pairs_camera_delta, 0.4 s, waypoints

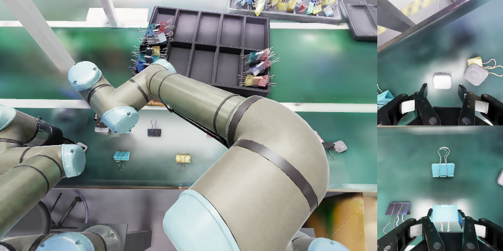R -250 6 799, 0 42 91, -100 -3 2, 52. L -414 73 772, 9 28 96, -87 -44 21, 65. Camera 777, 0 -43 -90

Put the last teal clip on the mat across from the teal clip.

R: position x=+0 y=+3 z=+8 rotation rx=+0.1 ry=-0.1 rz=-0.1 grip=-40 | L: position x=-1 y=+7 z=+10 rotation rx=+0.1 ry=+0.0 rz=+0.1 grip=+1
